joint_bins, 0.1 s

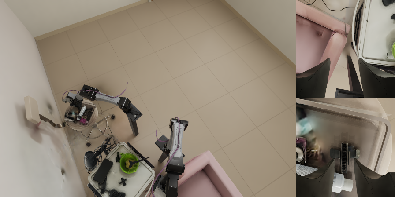R joints -61 179 124 -5 -7 -10, 287 -712 -262, 35 -36 -87, -75 -66 -2, 32. L joints 35 64 71 -59 16 17, 236 350 245, 64 11 -76, 20 -98 3, 48. Camera 246 259 1342, -30 -30 -91, -71 70 0

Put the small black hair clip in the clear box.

128 117 122 127 128 128 95 128 128 128 128 128 128 142
